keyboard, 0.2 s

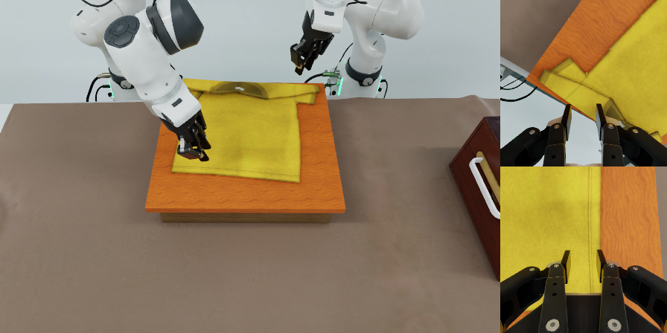R -102 702 563, 33 94 -1, -10 2 -99, 34. L 149 646 806, -15 99 3, -75 -9 -65, 34. Camera 870, 1 80 59, 100 -1 0

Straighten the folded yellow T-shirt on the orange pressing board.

R> d11 f13 s8 L> a13 f2 w1 k1 e8 l1
